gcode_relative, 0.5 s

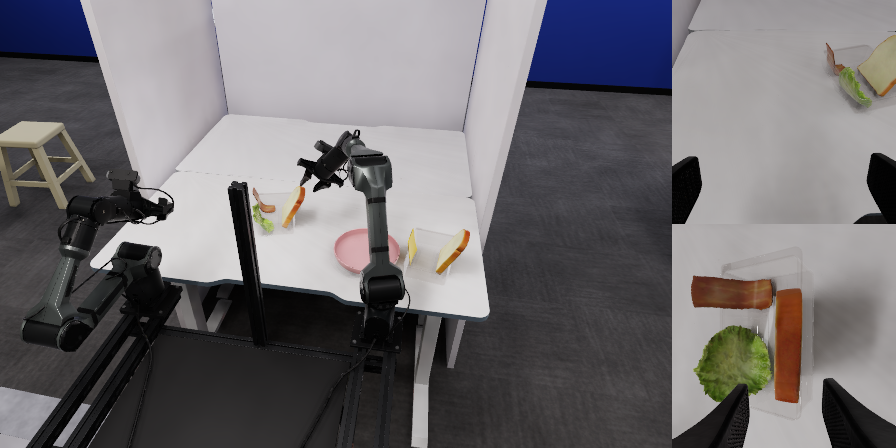R 451 -27 158, 16 61 -78, 25 -79 -56, 43. L 101 307 269, 86 -2 -52, -1 -100 2, 100. Camera -754 -336 912, 79 14 -59, 18 -98 0

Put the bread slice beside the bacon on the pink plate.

T1 G91 G1 X-0.1 Y0.4 Z-0.5 A0.0 B0.0 C0.0 S41.8
